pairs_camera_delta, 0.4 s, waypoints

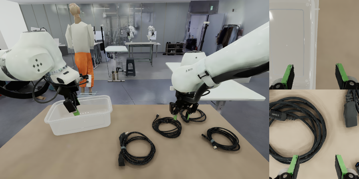R 248 152 673, 0 88 47, 100 -4 7, 56. L -273 94 601, 15 81 57, 33 50 -80, 65. Camera 507, 0 -90 -43

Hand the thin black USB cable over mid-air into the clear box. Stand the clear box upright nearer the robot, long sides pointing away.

R: position x=+6 y=+1 z=+9 rotation rx=-2.6 ry=+3.0 rz=+1.3 grip=+1 | L: position x=-2 y=-1 z=+7 rotation rx=-1.1 ry=+2.7 rz=+2.6 grip=+1
